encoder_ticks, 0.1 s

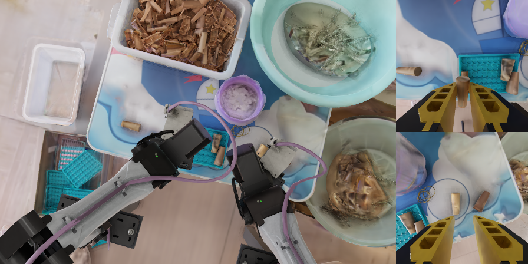R joints 38 80 40 -36 21 53, 237 -122 57, 40 -14 -91, -32 -95 1, 31. L joints -36 83 44 -38 -10 -38, 235 93 56, 28 0 -96, 5 -100 1, 20. Camera 196 27 963, 9 2 -100, 26 -96 0
2475,2958,2498,1641,2283,2655,31,1640,2993,2550,1620,1939,1614,20

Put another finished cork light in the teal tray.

2475,2958,2502,1636,2285,2655,32,1632,3008,2568,1611,1907,1577,7
